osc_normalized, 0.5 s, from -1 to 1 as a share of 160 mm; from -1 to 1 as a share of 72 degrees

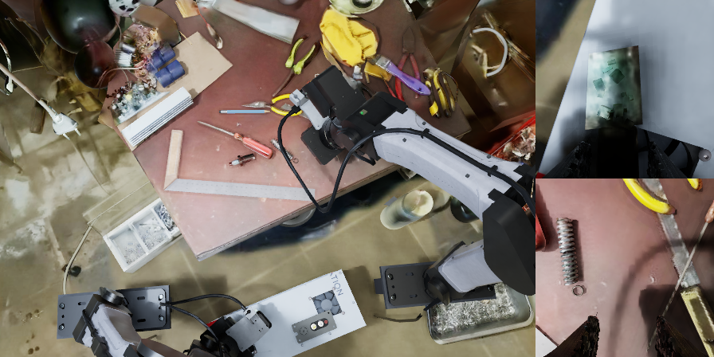R 289 -107 73, 25 18 -95, 57 -82 0, 36. L -70 86 -139, 21 -27 -94, -81 -59 -1, 36. Camera 8 17 898, 25 -2 -97, -9 -100 0

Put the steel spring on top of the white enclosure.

[-0.030, 0.124, -0.027, -0.006, 0.010, 0.030, 0.24, 0.100, 0.142, 0.432, 0.070, -0.039, -0.003, 0.22]
